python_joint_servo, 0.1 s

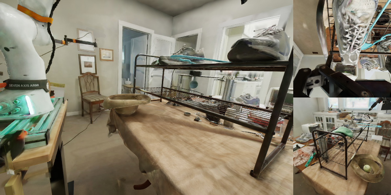R joints -22 26 -32 -77 48 120 -69, 616 -502 484, 62 1 -79, -5 100 -3, 89. Camera 190 -673 275, 47 86 -21, 88 -47 5
arm.servo_j([-0.389, 0.455, -0.550, -1.337, 0.841, 2.092, -1.210])
arm.gripper.move(0.089)

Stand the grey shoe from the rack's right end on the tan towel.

arm.servo_j([-0.388, 0.459, -0.550, -1.338, 0.840, 2.104, -1.205])
